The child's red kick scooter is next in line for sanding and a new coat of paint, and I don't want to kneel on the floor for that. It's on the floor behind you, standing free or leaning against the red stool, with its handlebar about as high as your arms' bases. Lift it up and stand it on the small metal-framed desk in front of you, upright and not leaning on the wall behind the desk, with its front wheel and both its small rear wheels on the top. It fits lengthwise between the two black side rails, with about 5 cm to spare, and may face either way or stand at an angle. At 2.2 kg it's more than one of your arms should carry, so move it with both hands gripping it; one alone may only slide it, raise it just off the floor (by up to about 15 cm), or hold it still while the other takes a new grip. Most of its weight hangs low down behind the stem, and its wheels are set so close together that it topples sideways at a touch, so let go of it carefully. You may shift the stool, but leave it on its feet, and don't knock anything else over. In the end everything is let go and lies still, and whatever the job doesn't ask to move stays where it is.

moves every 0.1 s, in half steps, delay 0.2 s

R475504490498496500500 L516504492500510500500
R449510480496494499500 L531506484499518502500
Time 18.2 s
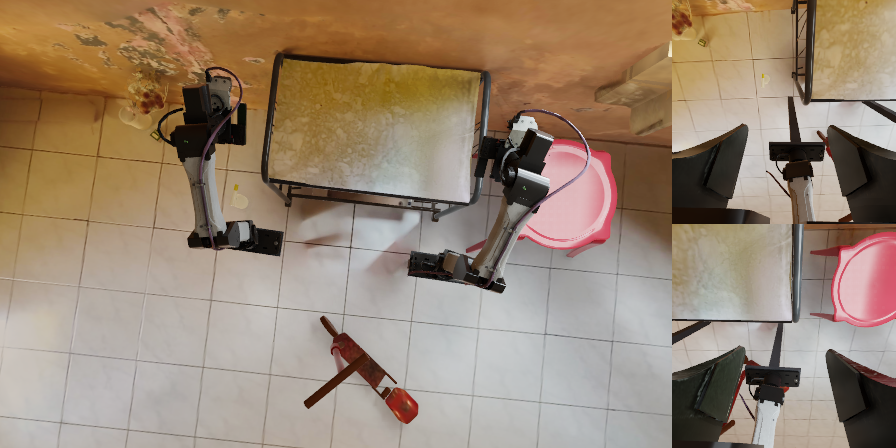C586 R599808310505587548599500489087 L424810332506589545599499488087

R425514465496490499500 L545508474499526502500
R420508454500492498500 L552502468502532501500
R430502452503496497500 L547498465505532503500
R434502453503498497500 L549498465504534501500
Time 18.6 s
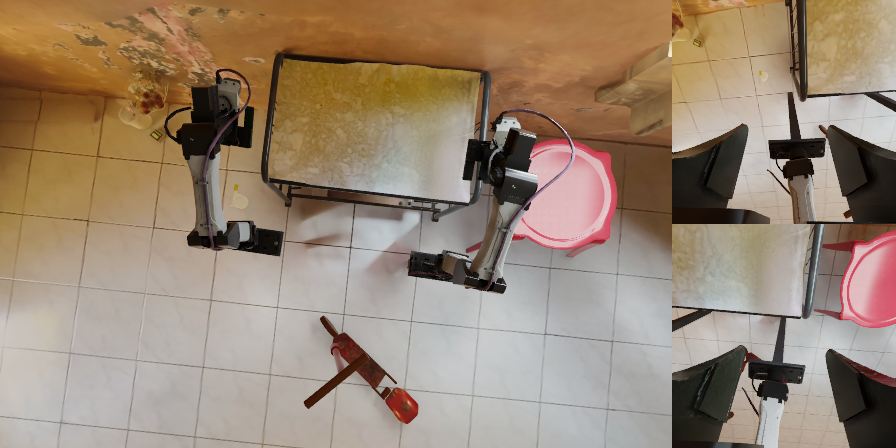C586 R590811308500589545600502497087 L428812330509591541598499480087

R437508454501498498500 L551500464502536501500
R439512456500498498500 L549504467502536500500
R441514453500496500500 L550504463502536500500
R442514449500496500500 L552504460502538500500
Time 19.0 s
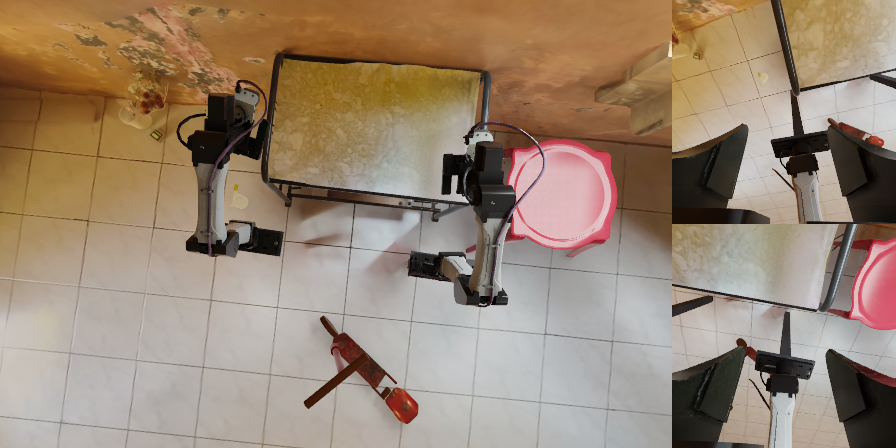C586 R575813299496590544600501507087 L437814325515591539593501462087

R444514448502496501500 L552502460501538498500
R447514445502494501500 L551504458501538498500
R448516443502494501500 L548506455501538496500
R454514448502494501500 L548506455499538496500
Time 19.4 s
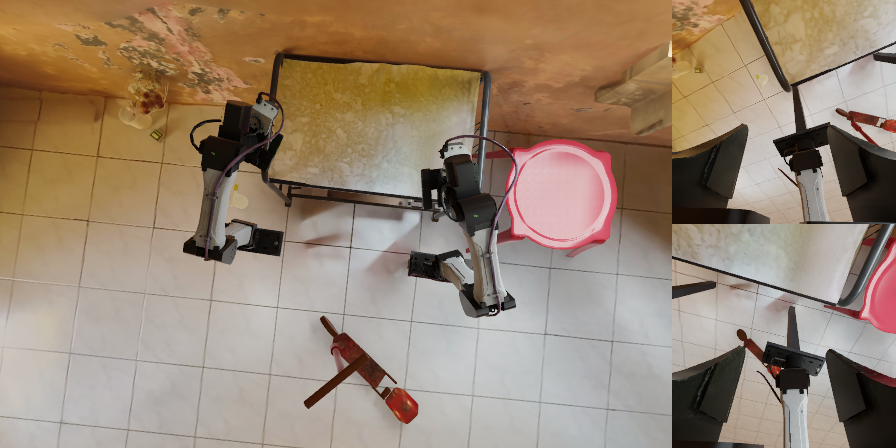C586 R565816292492591541599502516087 L444815320520591535586502448087

R453516446501494504500 L548504455501540496500
R455516445501494504500 L550504454499542496500
R462516448501494504500 L545506456499538496500
R462516446501494506500 L544506452499538494500
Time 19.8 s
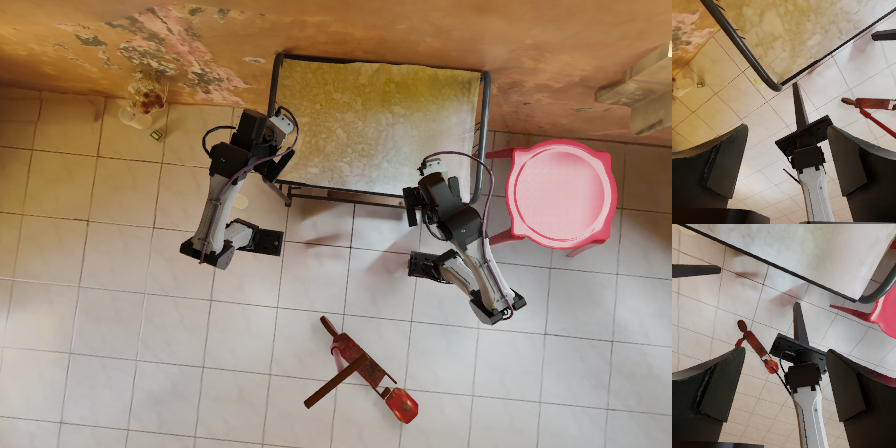C586 R554820281485591538596504528087 L452818313526592529573501431087

R463518443501494506500 L543506448499540494500
R467514451503494505500 L540504453499538494500
R468514448501494506500 L542504452499540494500
R468516446501492506500 L541506448497542495500
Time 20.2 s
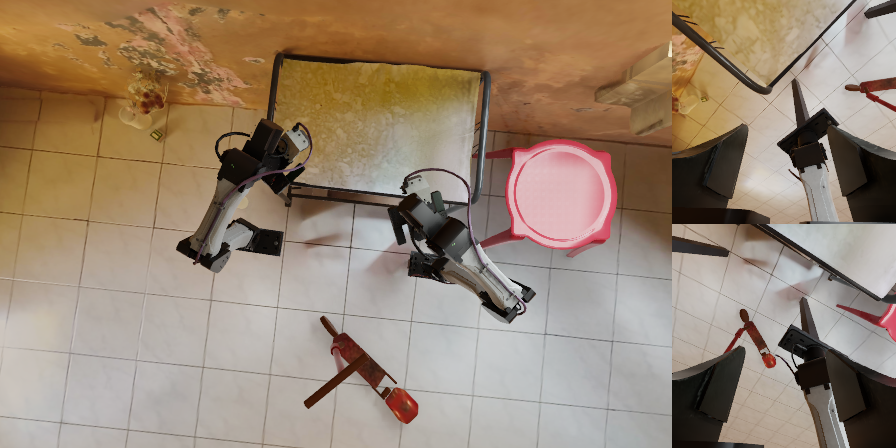C586 R546823270479592534592506539087 L459820307531593522558500419087

R471514452501494504500 L537506451497538495500
R473516449501494506500 L537504449497538495500
R472516447501494506500 L538504445497540495500
R475516451501494506500 L533504450497536495500
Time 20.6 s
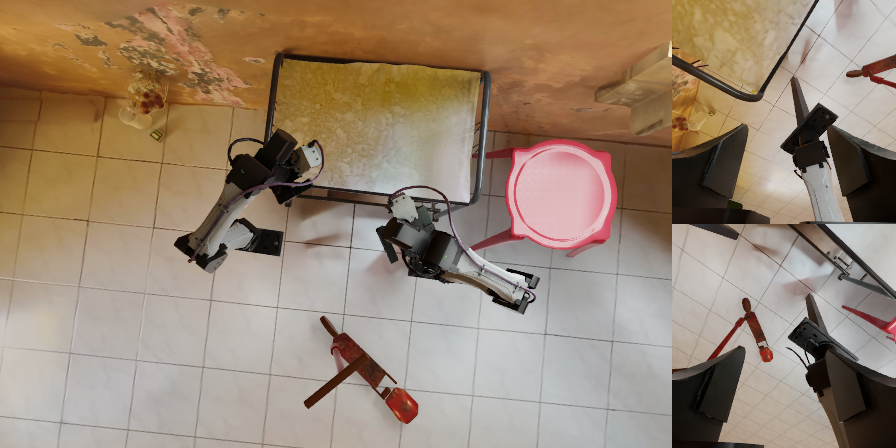C586 R541826261475592530587508548087 L464821301533593515544498410087

R475514449501494506500 L532504448497538495500
R474514445501494506500 L534504446497540495500
R477514450503494505500 L532504448496538493500
R478518446501494506500 L530504447494538493500
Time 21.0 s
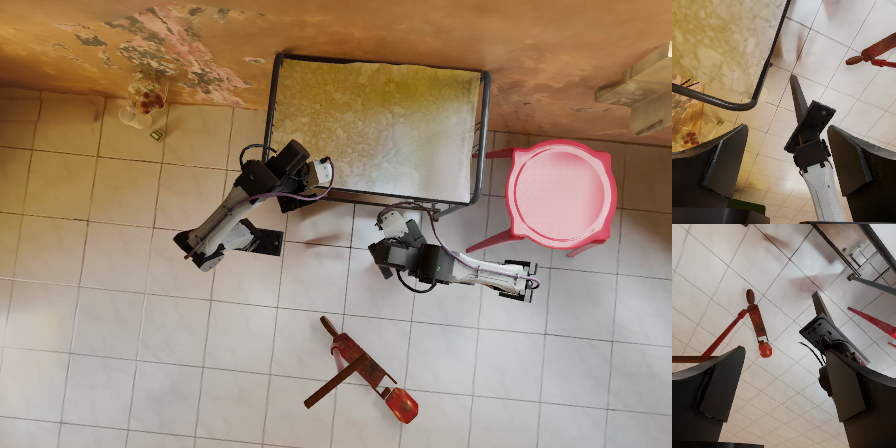C586 R536829251471592526582510557087 L469823294535594507527497404087

R478520444503494505500 L529506445495538495500
R478520446503494503500 L528504446495536495500
R478518444503494503500 L527506444493538496500
R478520439501494506500 L528508446493538496500
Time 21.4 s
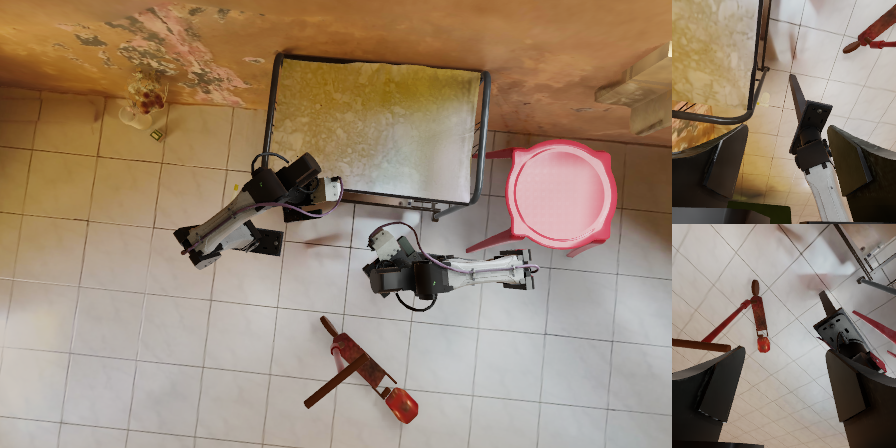C586 R533832239467592521574512566087 L474824287535594499508496400087

R481518441503494505500 L528508446491536498500
R484520438502494508500 L527510444491538498500
R484520436504496507500 L529512443492538500500
R486520437504494507500 L527512444492538500500
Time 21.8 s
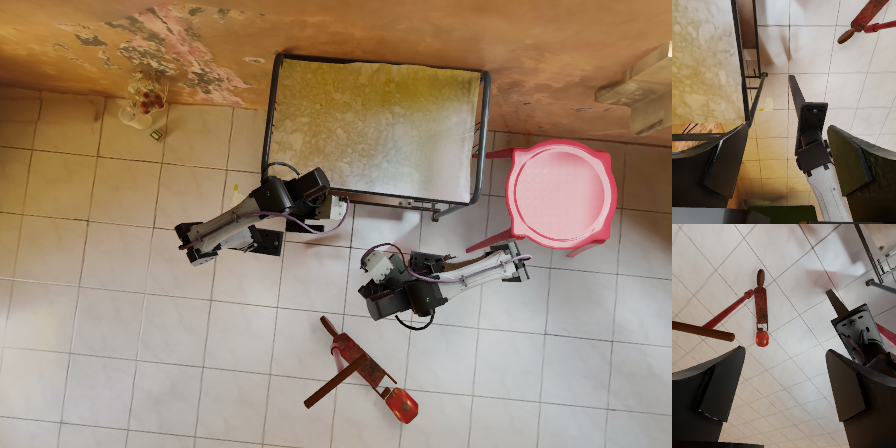C586 R530835226464592516567514573087 L478825278535593490488494401087

R486520436504494509500 L527512444490538501500
R487522433502496510500 L525514442490538501500
R490522435502494510500 L523512443490538501500
R491524432503496512500 L522512439490538501500
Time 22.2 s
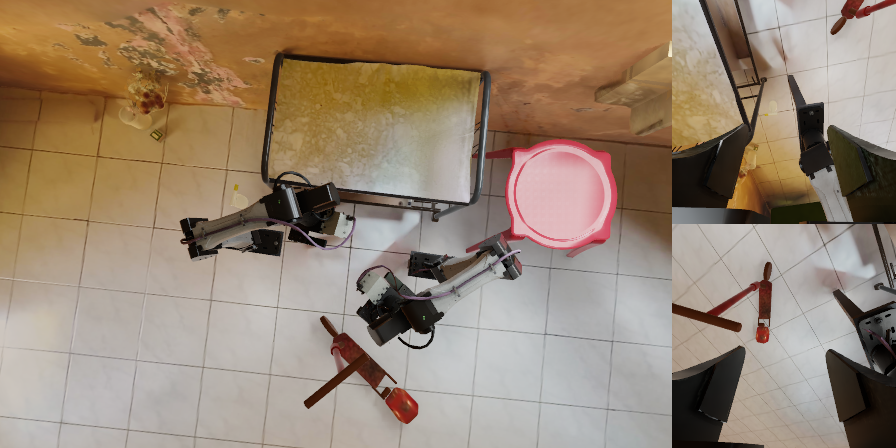C586 R529839213460591512559515579087 L482827271531593482470492405087

R493524430503496512500 L522514439492538500500
R493524430503494512500 L521514437492538500500
R493526430501496514500 L521514437492538500500
R492524428501496514500 L519514437490538502500
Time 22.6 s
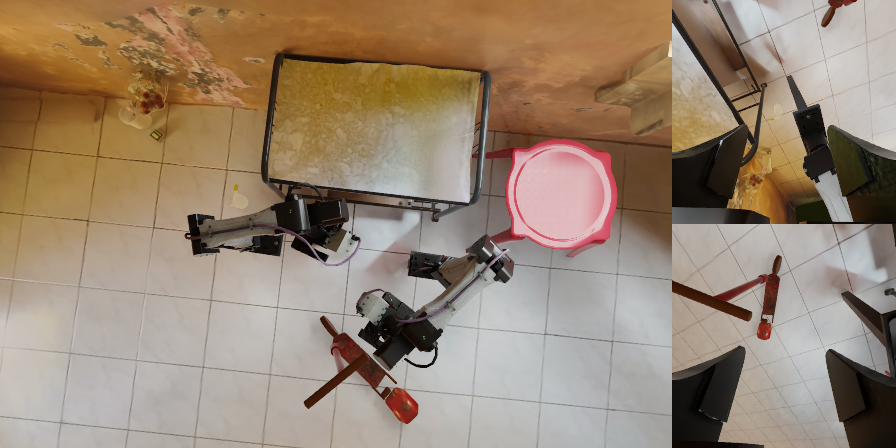C586 R530843200457590508552517584087 L486829262527593475452491413087

R494524429502496516500 L519514437490536502500
R493528430502496516500 L519514435490538501500
R492526426500496516500 L518510433491538498500
R490524428498496517500 L518508433491538498500
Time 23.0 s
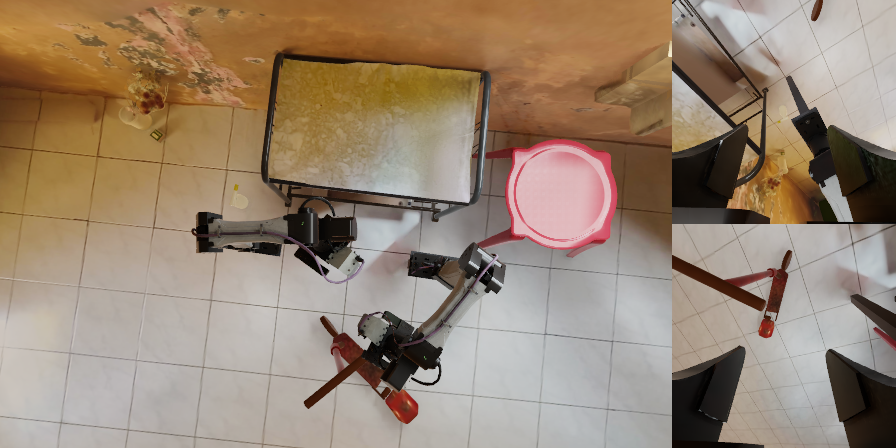C586 R531848187454588505545518588087 L488832253520593470438488423087

R490528426499496519500 L518510432491538498500
R489526422499496519500 L520510431491538498500
R489526422499496519500 L520506431491536496500
R486528421497496521500 L519506429489536497500
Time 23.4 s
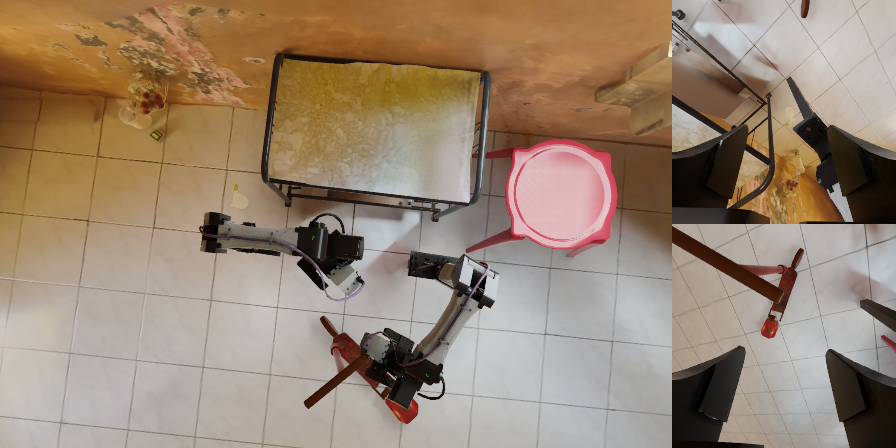C586 R532854176450587502539520590087 L490835245514593466426487434087

R483524418494496524500 L521504427488538495500
R481522418494496524500 L521504427488538495500
R479526419494496524500 L520504425490538494500
R479530417494496524500 L518506423490538494500
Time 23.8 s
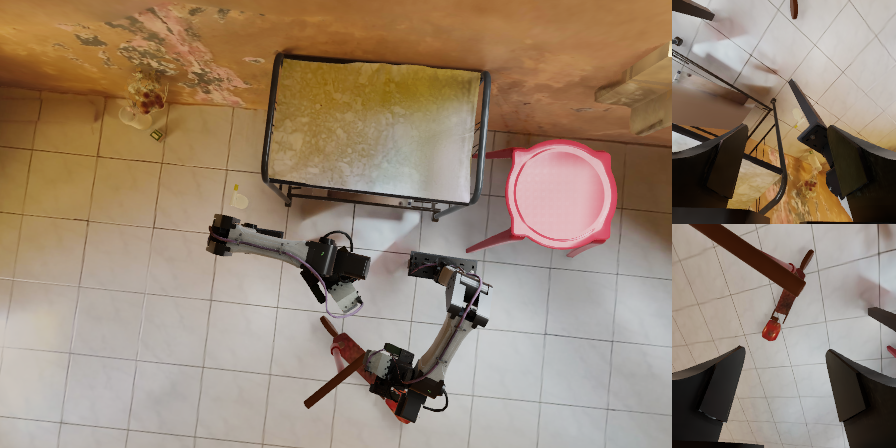C586 R534862165446584500532521592087 L492838236507593463416486448087

R480530421494496524500 L516506424490538494500
R478536423496496524500 L513510422488538495500
R477538425496496526500 L513510420488538495500
R476540428496494526500 L513510420489538497500
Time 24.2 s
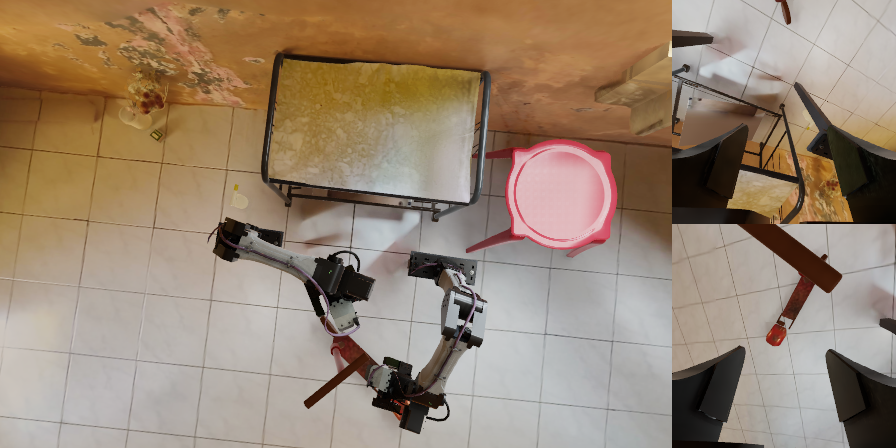C586 R534872153440580497526523594087 L494842224501592461407487467087

R477546432499494527500 L512512417488538495500
R475548434501494529500 L509514415488538495500
R474548437501494529500 L506514418488538495500
R474554445503492528500 L508514416488538495500
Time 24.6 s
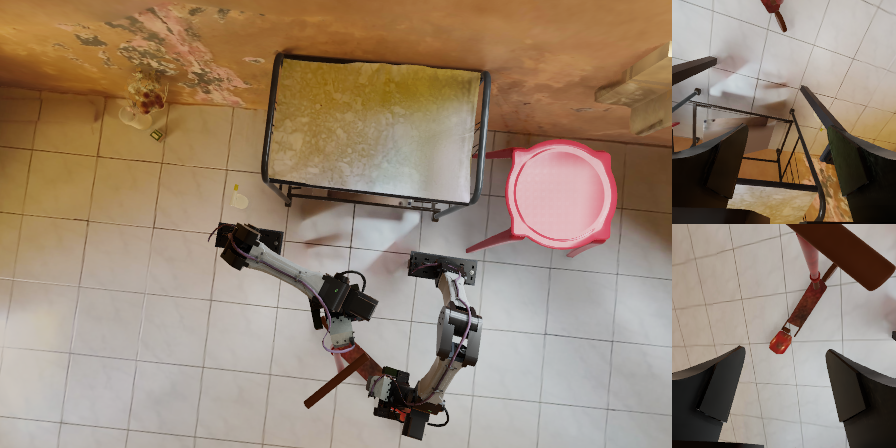C586 R533881145435576495521525595087 L495845215496592460402488482087

R471556452503492530500 L508518416488538495500
R470558456503492530500 L506518416488538495500
R472560462506494532500 L501520415488538495500
R470562464506494532500 L501522415488538495500
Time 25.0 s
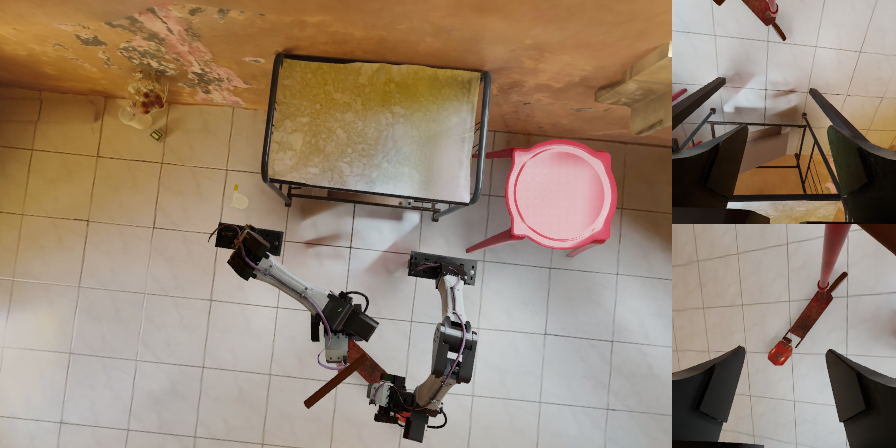C586 R531896138428569493514524596087 L496850202490591460400490503087

R471560468506494532500 L499522416488536495500
R471564476508494531500 L499524416488536495500
R469564485508494533500 L497526414488538495500
R470564487508496533500 L497526416488538495500
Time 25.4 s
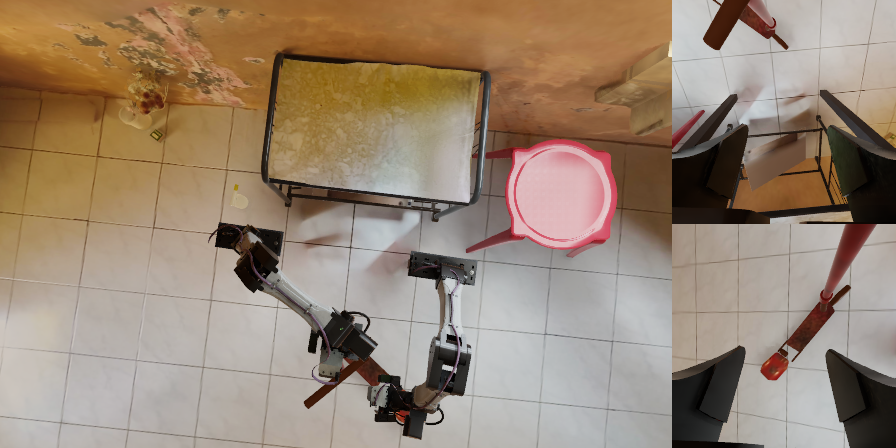C586 R529909135422562492507521597087 L496855191486591461402494520087

R469564493510498532500 L495528415486538495500
R468564498510498532500 L491532414486538495500
R468560502508498533500 L491532416488536495500
R466562511508500533500 L489534414488538495500
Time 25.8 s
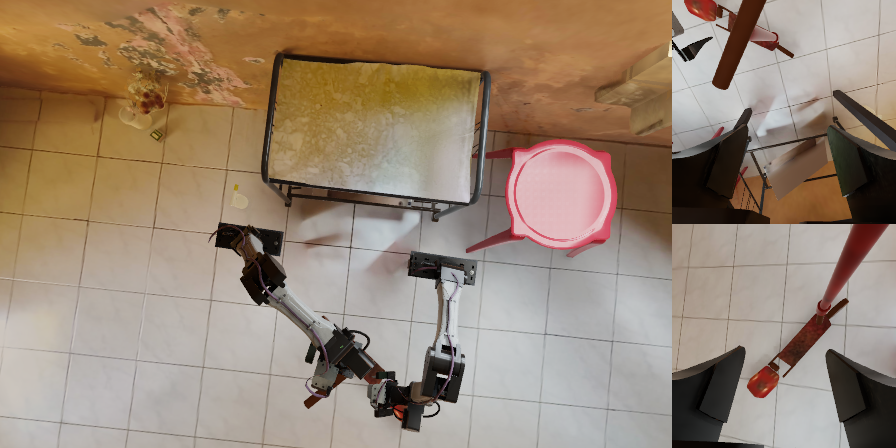C586 R527923136416554493502517599087 L495861180483590461407498537087

R463562516508502533500 L488536412488538493500
R463558518508504531500 L487538417488538493500
R459556525506506532500 L485542415486538493500
R458552529504508532500 L485544415486538493500
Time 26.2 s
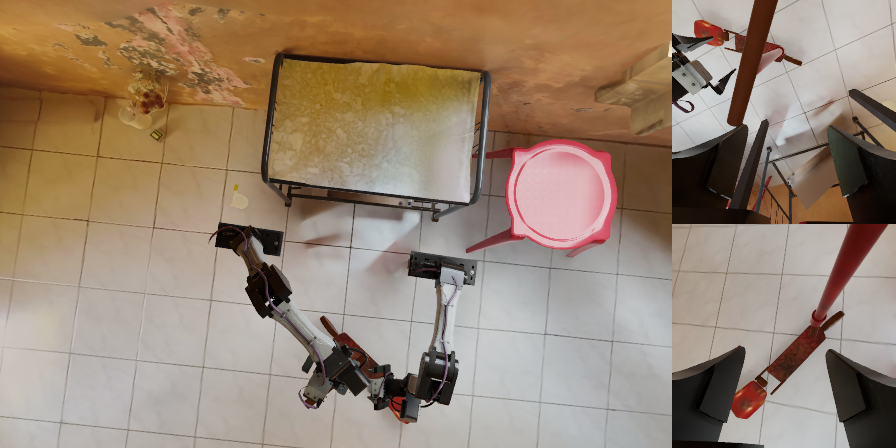C586 R524935138412547493499512599087 L494867170480590462414503551087

R454548532503510530500 L486542419488536495500
R459528527502510526500 L488528437489528497500
R463516524502510522500 L487524448489524499500
R466508519499510521500 L487520456491522498500
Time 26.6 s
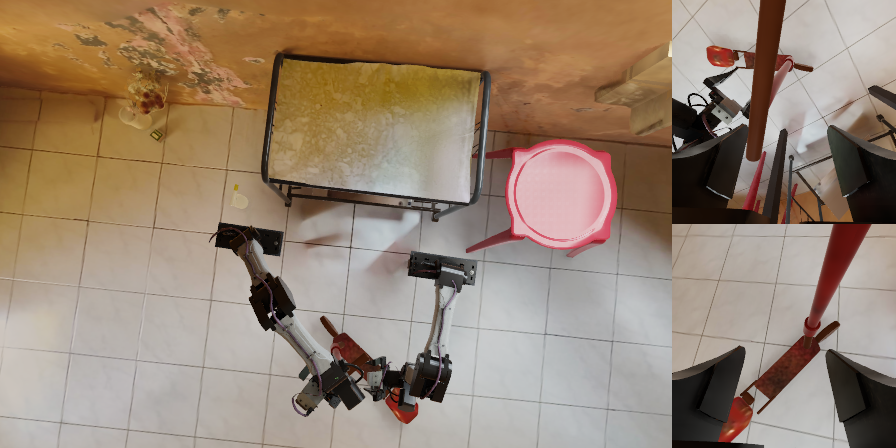C586 R520947143407537494498509600087 L492875158478590462425509565087

R468512520499510519500 L486522454491520498500
R470516526501510518500 L485524456492520500500
R474514529502510516500 L484522463494516501500
R477508524501510514500 L488516468494514501500
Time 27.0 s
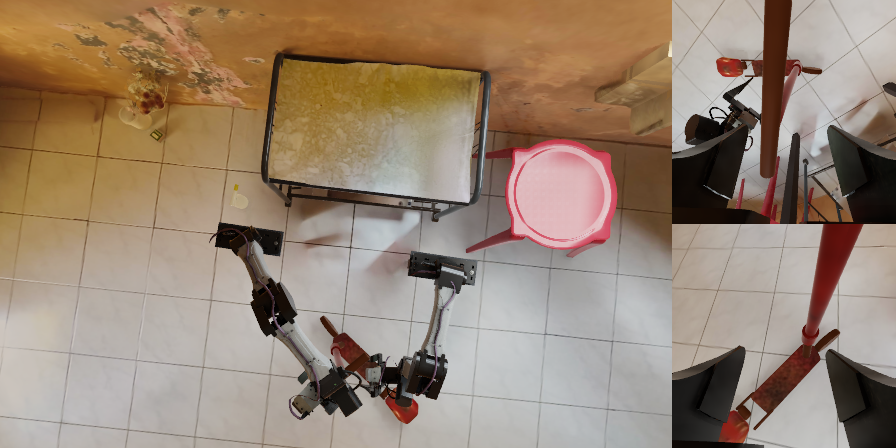C586 R518950144405531495498511599087 L491878153478590462431512571087

R478504520501510512500 L488512470492512502500
R478504518501510512500 L487512472494512501500
R479508524503510512500 L487514472494512501500
R482512527505510511500 L487518472495512503500
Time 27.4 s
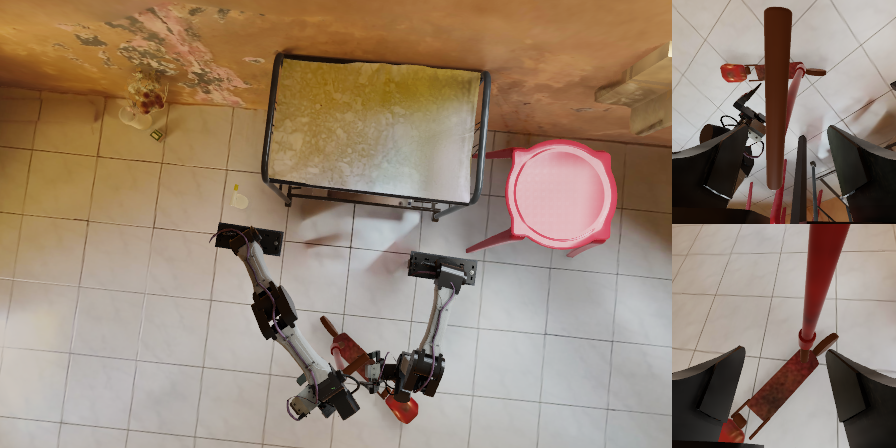C586 R516952146404529495499512599087 L491880151478590462433514573087

R486508524504510509500 L488514478495510503500
R486502520504510509500 L491508482497508505500
R487498516504508507500 L490504486497506505500
R487498516504508507500 L488504486497506505500
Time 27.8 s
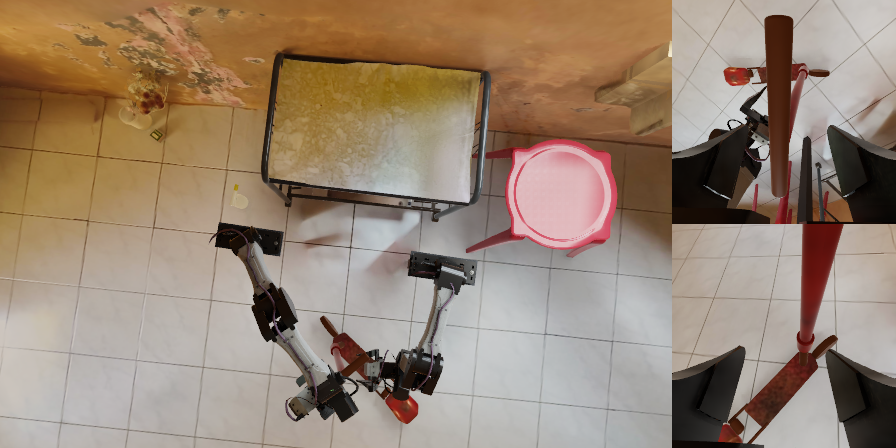C586 R515953147404527496499512599087 L490881149477590462436516575087

R488500517504508507500 L485508491498506507500
R488500519504508507500 L485508491500506506500
R490502517503508505500 L488508493500506506500
R495502514503506503500 L490504494499504504500
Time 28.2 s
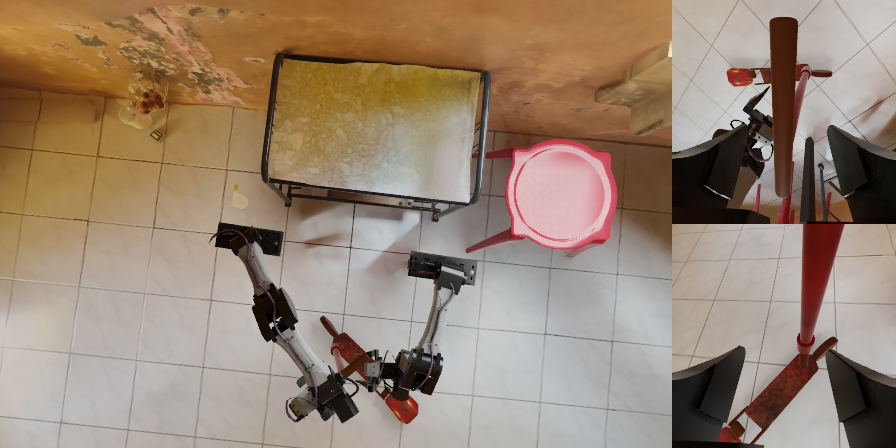C586 R515953147403526497500512599087 L491881148477589461436517575087

R497500505 L492500500
L495498503
L497498505
R502504501 L497498505
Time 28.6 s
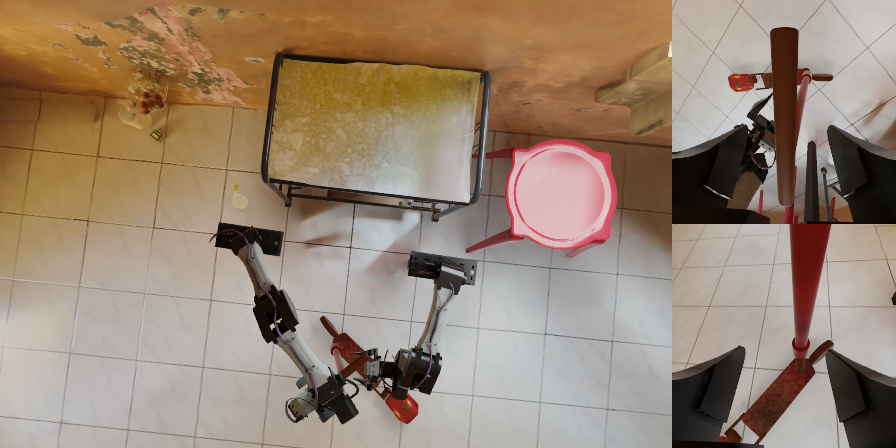C586 R513953148403523500503511599087 L490882146475588460438517576087

R502504501 L497498505
R502504501 L497498505
R502504501 L497498505
R502504501 L499498504
R502504501 L499500504
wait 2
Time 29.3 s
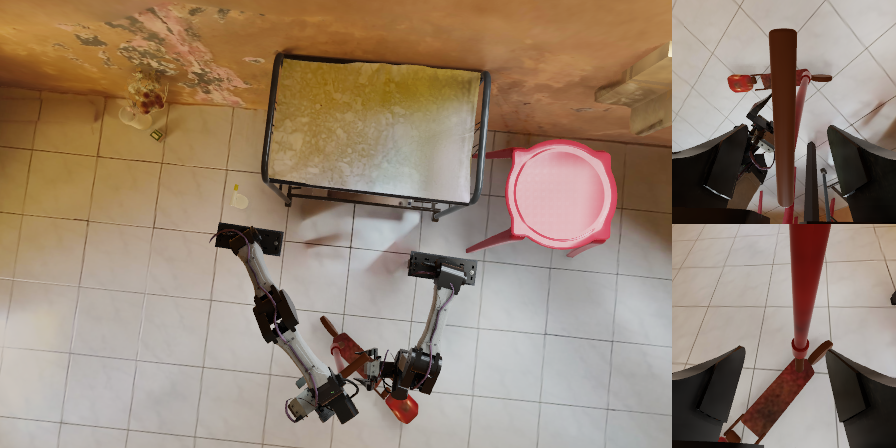C586 R513953149403523500503511599087 L489882146475588460438516577087

hold
hold
hold
L493518489
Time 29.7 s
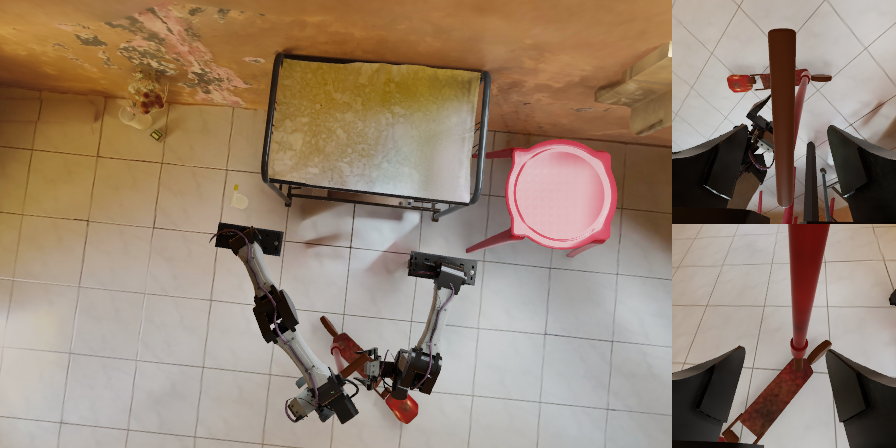C586 R513953149403523501503510599087 L489882147475588461438516577087

L485536475500498500500
L481556466
L482572461
L494568468
L503560472500492498500
L508548473497492497500
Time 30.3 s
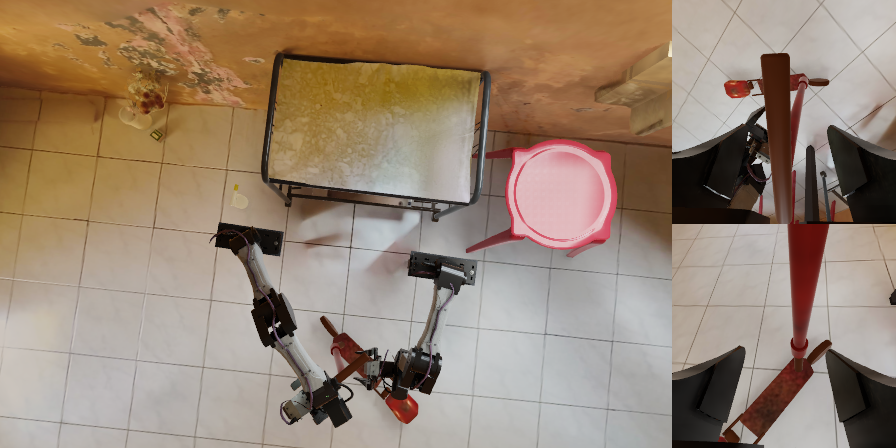C586 R513953149403523501503510599087 L484887144472588463439514578087

L509544471497494495500
L508542473497494495500
L508540475497496495500
L511534477497494495500
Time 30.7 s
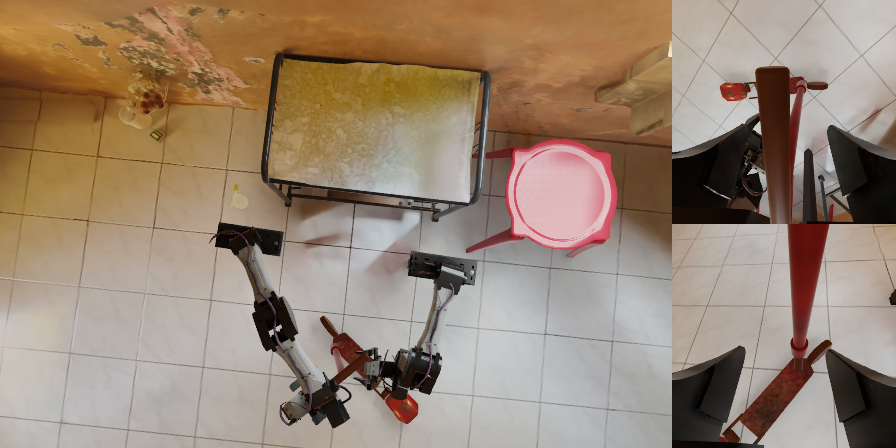C586 R513953149403523501503510599087 L483893142472588463438513578087

L514530480497494495500
L514530480497494495500
L513530478497496495500
L511530479497496495500
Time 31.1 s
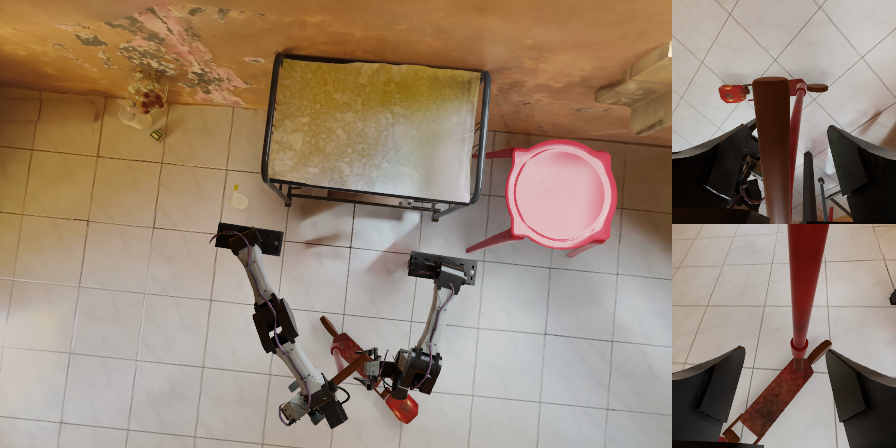C586 R513953149403523501503510599087 L482896140472588463438513577087

L511528479496496493500
L515520478496496493460
L515514480496496493460
L516514483496494493460
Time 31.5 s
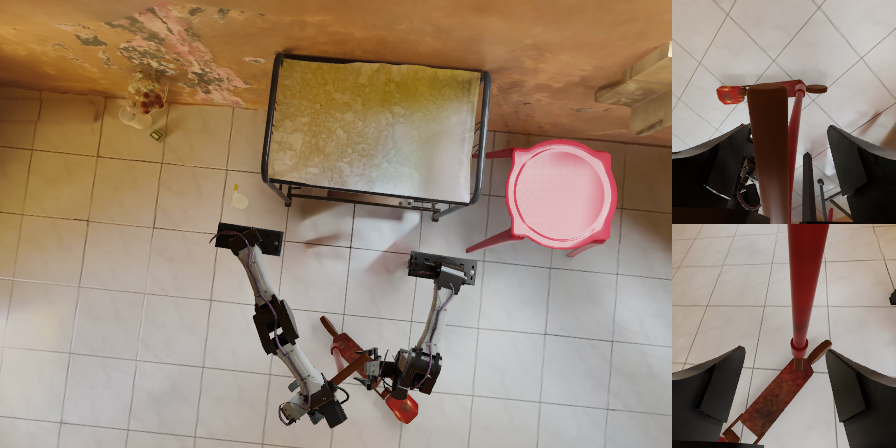C586 R513953149403523501503510599087 L481898140471588463438513578072

L517514485496494493460
L514516488499496494460
L503518503504496501475
L503516503504496501475
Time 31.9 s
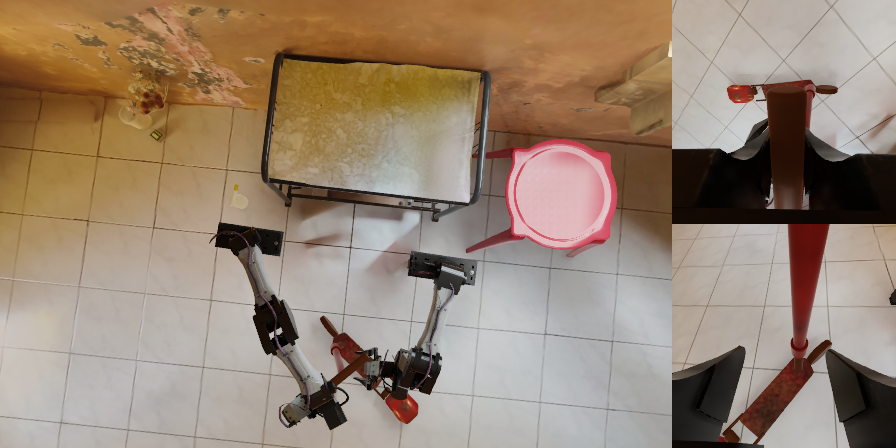C586 R513953149403523501503510599087 L483897137475588459438518577026

L505516505504496501475
L505516505
L505514505
L506514507
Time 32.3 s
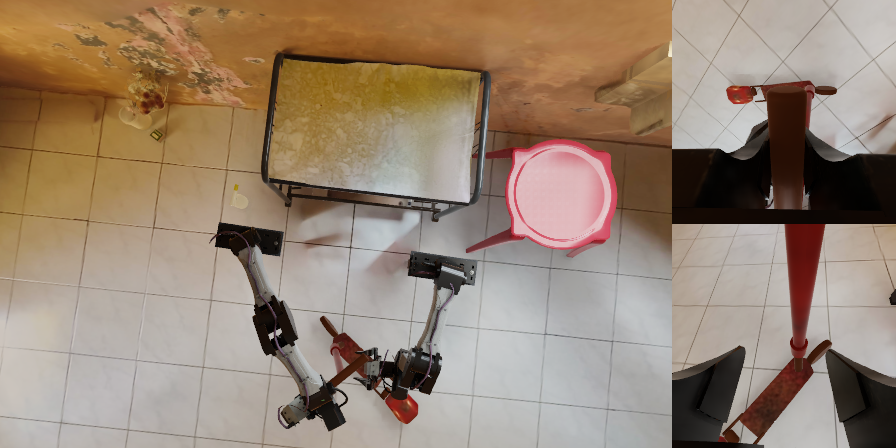C586 R513953149403523501503510599087 L482898136474588460438517577026

L508514506
L508514508
L508514508
L508514508
L508514508
L508498500498498499490
L510484491493498498490
L514460476486498495490
L518434465480500493490
L523410451475500492490
L528386439468500489490
L537364427465500490490
L534366430464502488490
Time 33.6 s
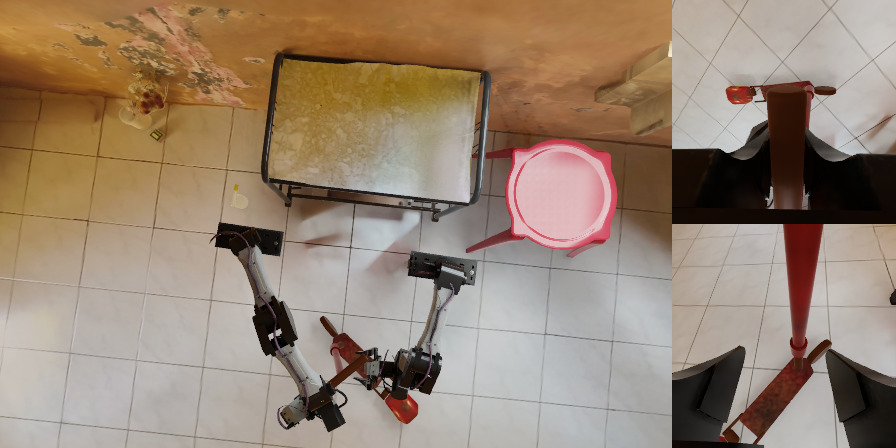C586 R513953149403523501503510599087 L482897136475588460437516576026

L531370434466506488490
L538352429462506487490
L536352431462508487490
L533356436460508487490
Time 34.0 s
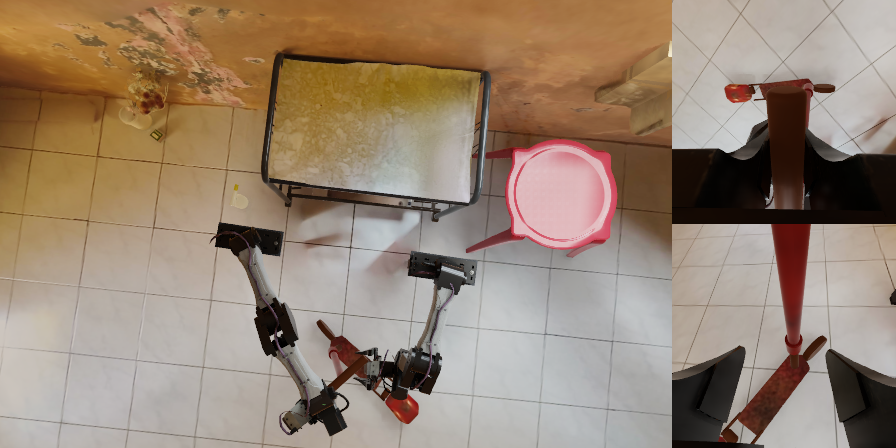C586 R513953149403524500503510599087 L484896133475588460435515574026

L528362441459508486490
L527362444459510486490
L527362444459510486490
L527362442459510486490
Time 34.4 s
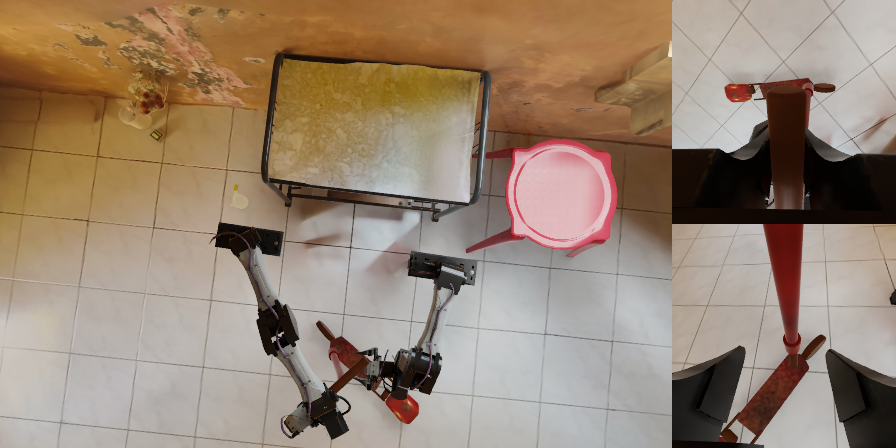C586 R513953149403524500503510599087 L484895132475588460434515574026

L527364444461510485490
L523368443461510485490
L524362432458502490490
L525358426456494499490
L515368428459494500490
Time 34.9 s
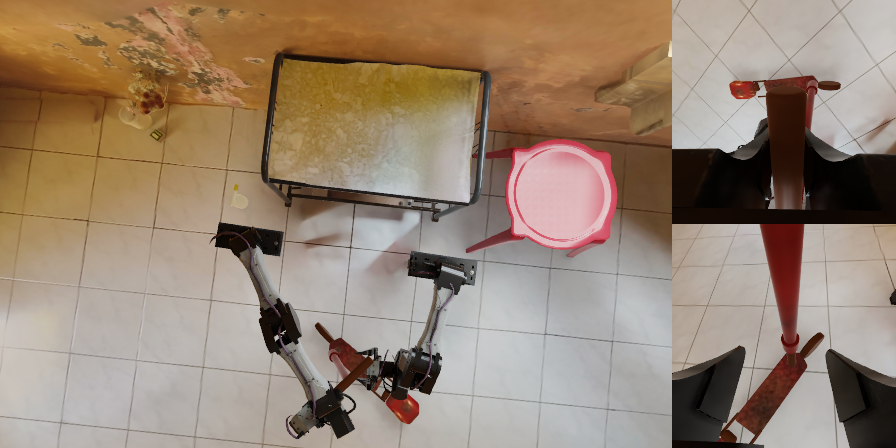C586 R513953149403524500503510599087 L489892132477587457433518572026

L500500500500500500490
L500500500500500500490
L496506501
L496504501
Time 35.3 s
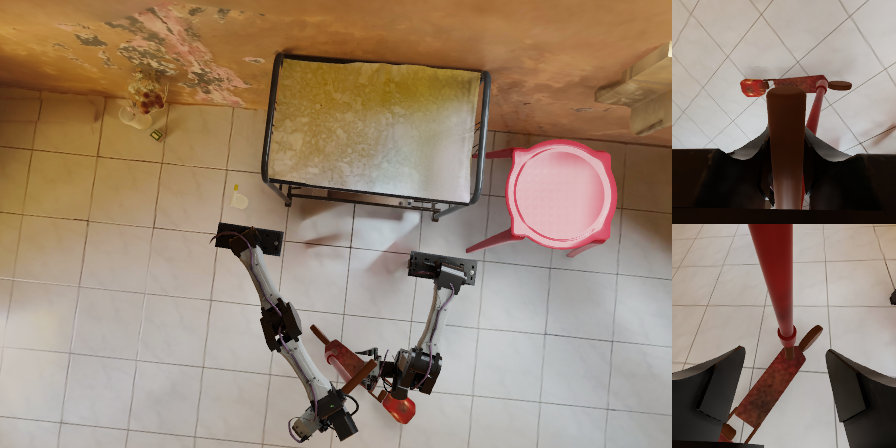C586 R513953149403524500503510599087 L492888130478585453432521570027

L498504499
L496504499
L487510507498498499490
L477518516496494499490
L465526525491486496490
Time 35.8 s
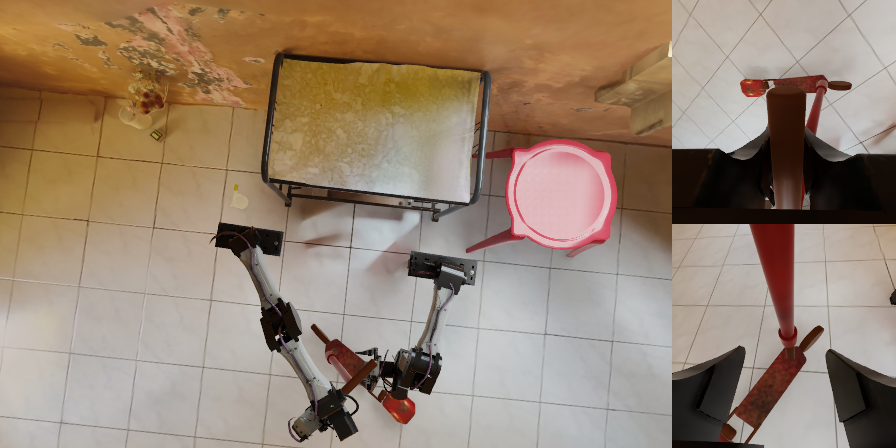C586 R513953149403524500503510599087 L492888130478585453432521570026

L467526525486476495490
L487512514486474493490
L500504508486472493490
L506498507486474493490
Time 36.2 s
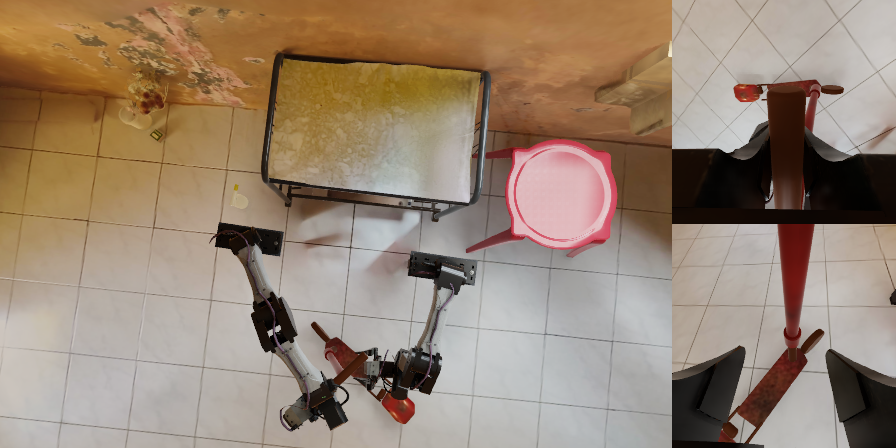C586 R513953149403524500503510599087 L483893135476584452433521571026

L507496511487476491490
L506502515490480492490
L502508518495482495490
L501512520497484497490
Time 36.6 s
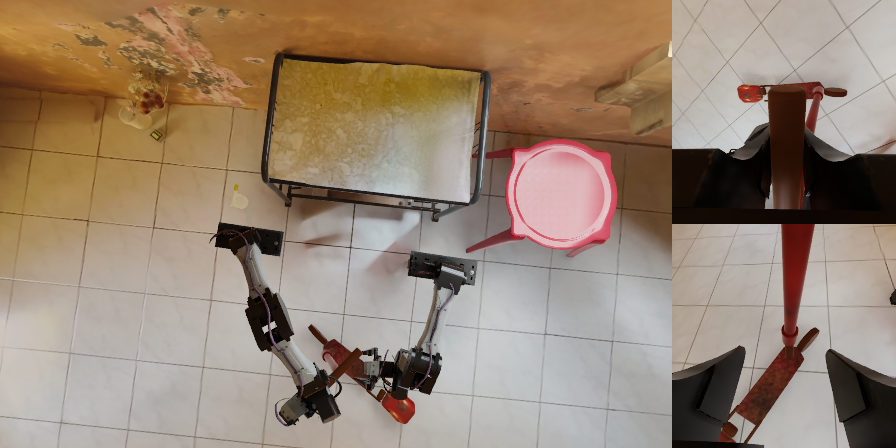C586 R513953149403524500503510599087 L481894136481581445430527566026

L499514521501484498490
L498520523504486499490
L496526526504486499490
L494532526506486500490
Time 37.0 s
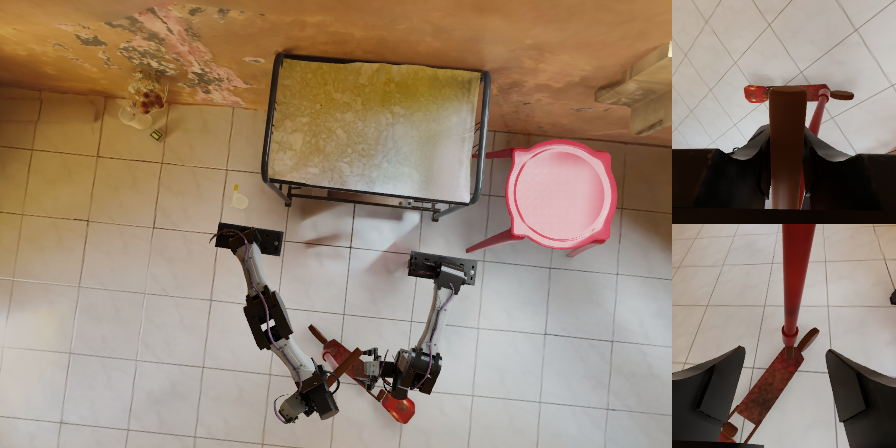C586 R513953149403524500503510599087 L482894136483579442429532563027

L494534526506486500490
L495534528509486502490
L495534528509486502490
L495534528509486502490
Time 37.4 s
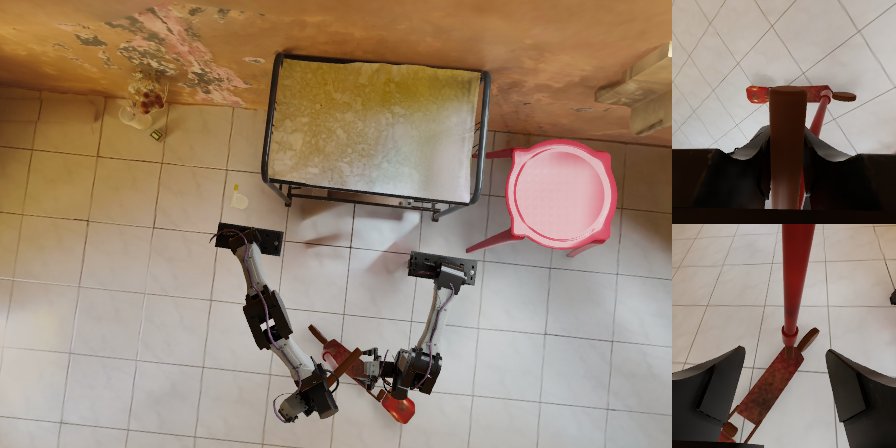C586 R513953149403524500503510599087 L482894136484578440429533563027

L495534528509486502490
L495534530509486502490
L495532530511486501490
L495532530513488503490
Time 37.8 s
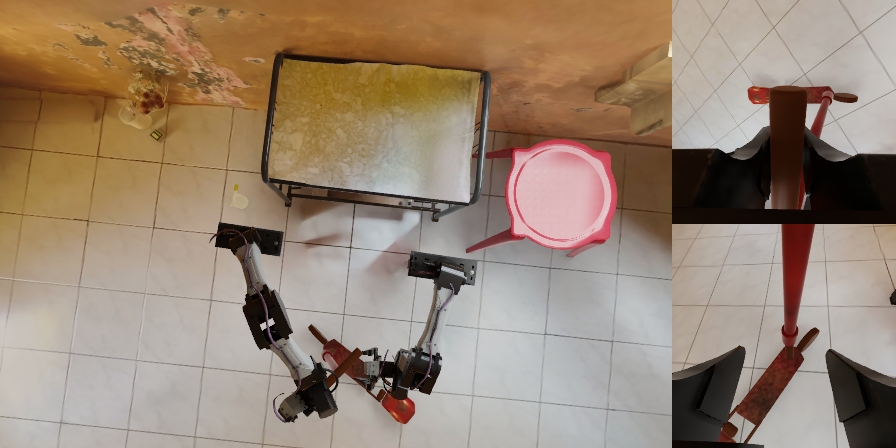C586 R513953149403524500503510599087 L482894135484578439429535562027

L495532530516488504490
L496532532518488506490
L496532532518488506490
L496530532517490508490
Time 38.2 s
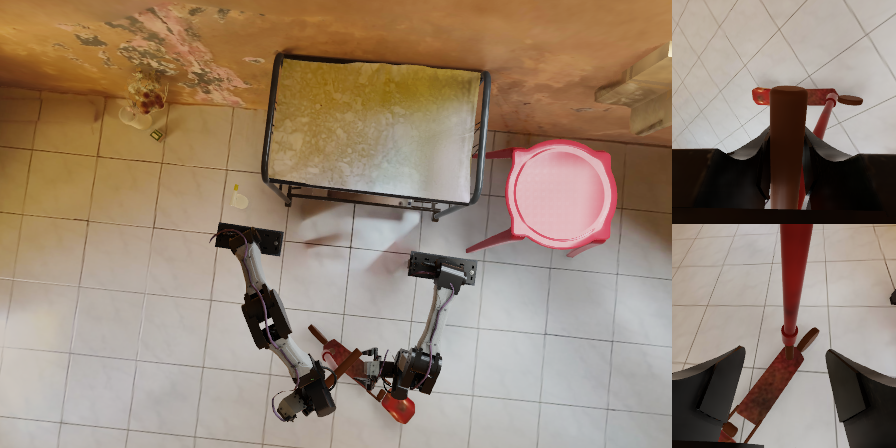C586 R513953149403524500503510599087 L481894135486576437430538560027

L496530534517490508490
L496530534517492508490
L494530533517492508490
L493530531517492508490
